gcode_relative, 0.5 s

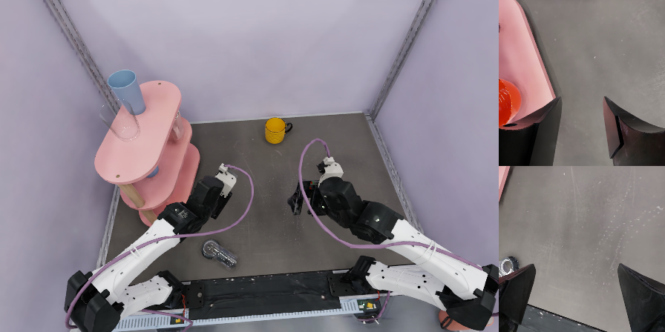R 215 -130 224, 75 33 -57, 16 -93 -34, 89. L 265 160 168, 72 -19 -67, -52 -79 -33, 43. Camera -138 42 972, 55 -2 -84, -7 -100 -2

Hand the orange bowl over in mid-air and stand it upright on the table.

T2 G91 G1 X31.1 Y43.8 Z-39.4 A30.1 B0.6 C0.1 S42.4
